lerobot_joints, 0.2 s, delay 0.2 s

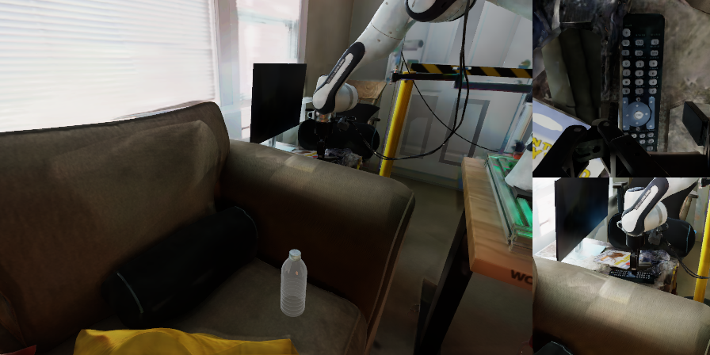R joints -17 62 -4 -85 7 146 -39, 631 -247 64, -2 0 -100, -25 97 1, 62. Camera 236 793 469, 50 -76 -42, -83 -56 1
{"j1.pos": -17.3, "j2.pos": 61.7, "j3.pos": -4.2, "j4.pos": -84.9, "j5.pos": 7.2, "j6.pos": 146.1, "j7.pos": -38.9, "grip.pos": 71}

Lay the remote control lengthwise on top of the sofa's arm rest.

{"j1.pos": -17.8, "j2.pos": 68.0, "j3.pos": -3.8, "j4.pos": -80.3, "j5.pos": 7.9, "j6.pos": 149.1, "j7.pos": -39.5, "grip.pos": 66}
